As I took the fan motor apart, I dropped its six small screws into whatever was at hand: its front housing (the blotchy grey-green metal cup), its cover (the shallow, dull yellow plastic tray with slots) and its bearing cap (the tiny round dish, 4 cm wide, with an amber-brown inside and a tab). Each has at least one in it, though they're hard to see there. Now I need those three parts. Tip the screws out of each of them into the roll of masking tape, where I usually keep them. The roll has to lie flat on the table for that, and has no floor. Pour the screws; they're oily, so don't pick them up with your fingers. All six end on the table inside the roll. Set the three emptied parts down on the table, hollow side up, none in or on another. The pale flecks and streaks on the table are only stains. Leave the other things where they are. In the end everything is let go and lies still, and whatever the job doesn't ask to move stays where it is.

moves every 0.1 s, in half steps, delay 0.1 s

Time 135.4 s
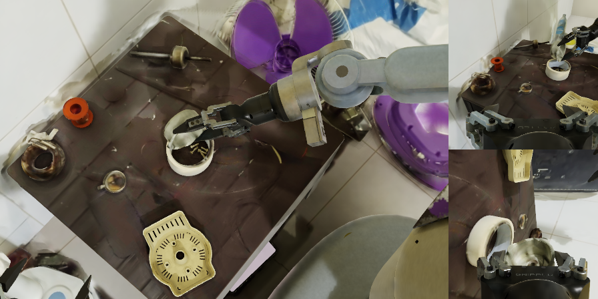C568 R479717342409538483462408498080e632658344 L438700286519555581597501477102e486630166

R500500500419534485490
R500500500431528488490
R504500504462518493490
R509500506486510497490e508506477
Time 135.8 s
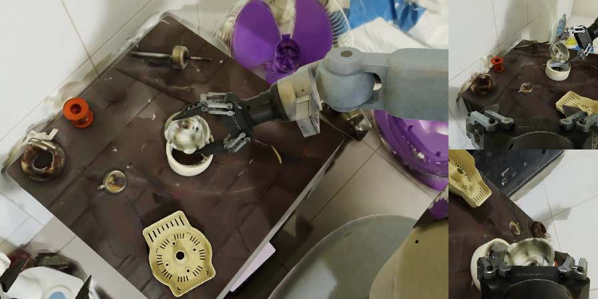C568 R479717342409538484459423548080e633662336 L438700286519555581597501477102e486630166

R518498504486510497490e518504476
R526496505480514497490
R535498507476518496490
R540498508472522495490
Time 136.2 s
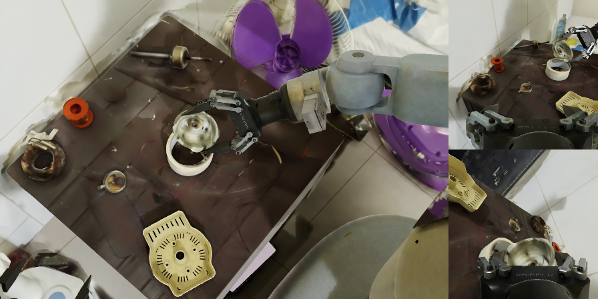C568 R484717344408538488463431562080e637662331 L438700286519555581597501477102e486630166

R543498508472522495490
R544496507472520495490
R545498508472520495490
R545496511473522496490
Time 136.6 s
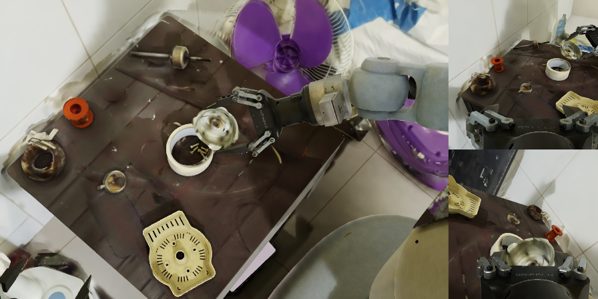C568 R493717346409541494472448581080e645660325 L438700286519555581597501477102e486630166

R550498509473522496490
R551498511472520495490
R551500511472520495490
R551498514473522496490
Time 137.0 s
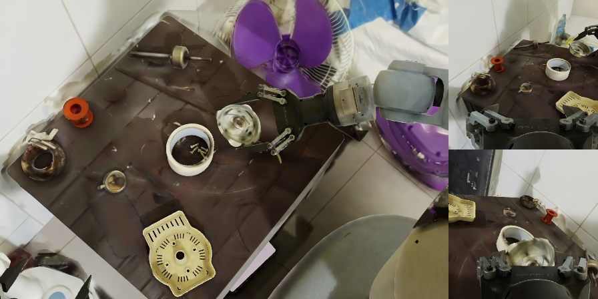C568 R504717349410544500484468593080e653657319 L438700286519555581597501477102e486630166

R555500509472522495490
R555500512472520495490
R552506512474518495490
R550516512477518495490e521490462
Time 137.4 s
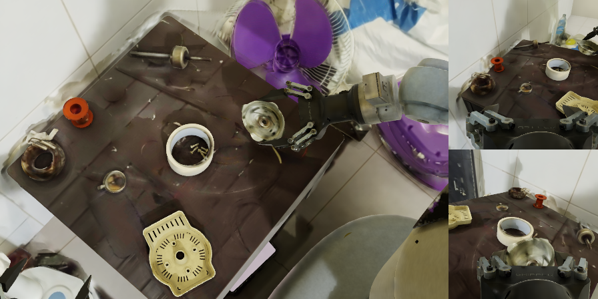C568 R515718351412548504498488599080e659654313 L438700286519555581597501477102e486630166

R537528508483514497490e508498466
R524534504487510499490
R518534504490506499490
R511520503496504499490
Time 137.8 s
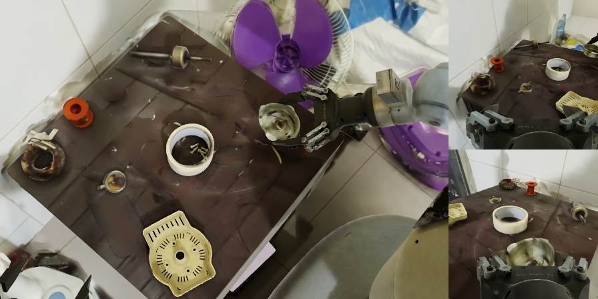C568 R521724352414550506506498600080e660653308 L438700286519555581597501477102e486630166

R506518503
R501518501
R501518501499502501490
R499512501
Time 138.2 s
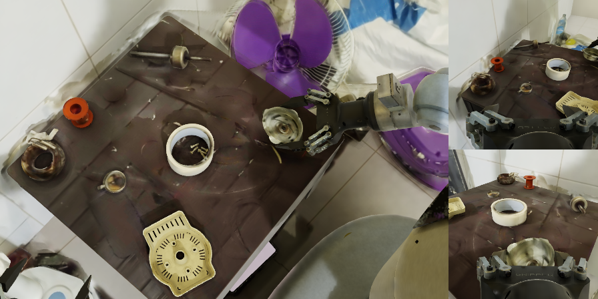C568 R522728352414551507507499600080e660654308 L438700286519555581597501477102e486630166

R499512501
R499510501
R497506500
R497506500
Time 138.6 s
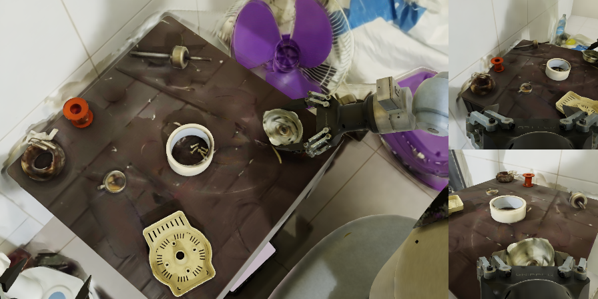C568 R522731352414551507508499600080e659655307 L438700286519555581597501477102e486630166

R496506501
R497504500
hold
hold
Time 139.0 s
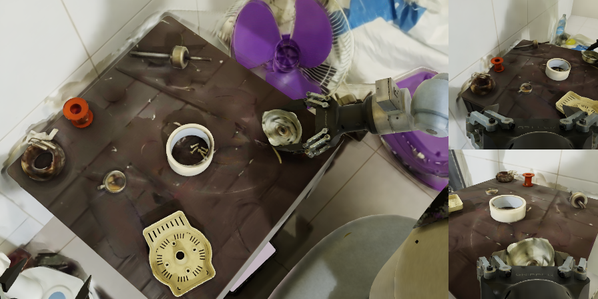C568 R522731353414550507508499600080e658655307 L438700286519555581597501477102e486630166

hold
R499502499499500499525
R500502500499500499525
R500500500500500500520
R499498501500500500506
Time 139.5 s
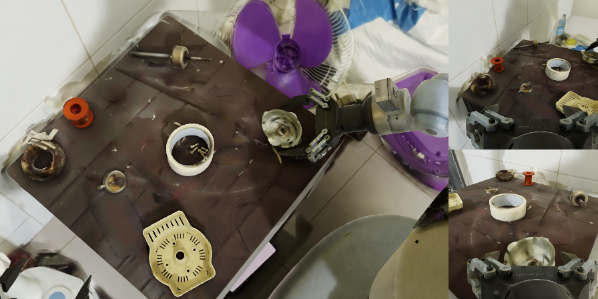C568 R522731353414551507508499600103e658655307 L438700286519555581597501477102e486630166

hold
hold
hold
R501492499
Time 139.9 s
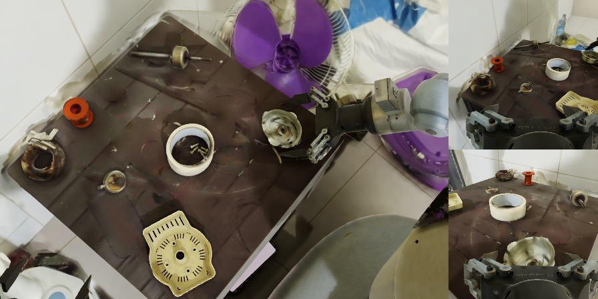C568 R522731353414551507508499600103e659655307 L438700286519555581597501477102e486630166

R504488499
R518466498
R530446498
R541422498
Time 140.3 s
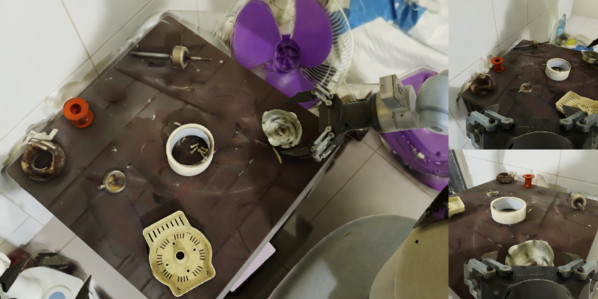C568 R525725352414551507508500600103e663651307 L438700286519555581597501477102e486630166

R547410495
R549412495
R549418492
R538442495
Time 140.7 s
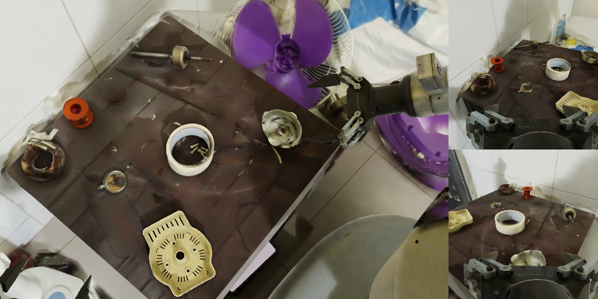C568 R535708352414551507508500600103e673641305 L438700286519555581597501477102e486630166

R527462495
R513482498
R504494499
Re497504492
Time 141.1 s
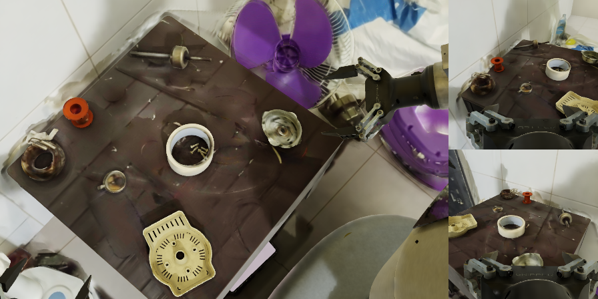C568 R538703352414551507508499600103e677635304 L438700286519555581597501477102e486630166

hold
hold
hold
hold
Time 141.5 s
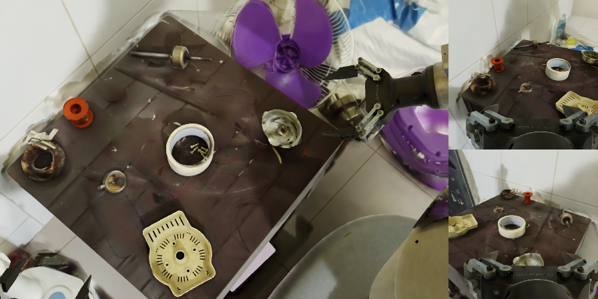C568 R538703351414551507507500600103e677636303 L438700286519555581597501477102e486630166

hold
hold
hold
hold
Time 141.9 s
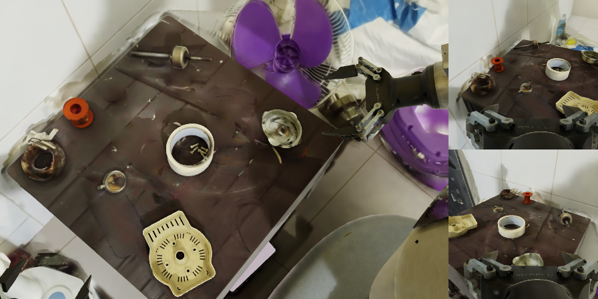C568 R538703352414551507508499600103e677636303 L438700286519555581597501477102e486630166

hold
hold
hold
hold
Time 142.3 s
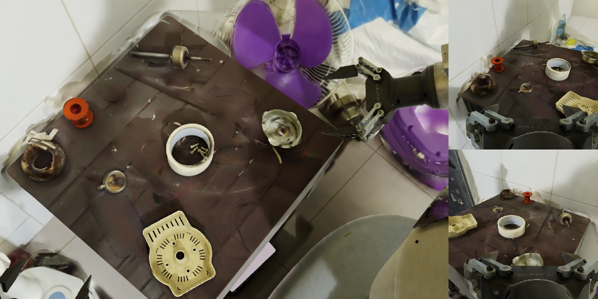C568 R538703352414551507508499600103e677636303 L438700286519555581597501477102e486630166

hold
hold
hold
hold
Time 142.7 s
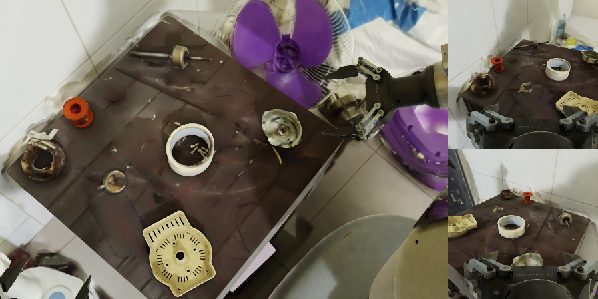C568 R538703352414551507508499600103e677636303 L438700286519555581597501477102e486630166

done
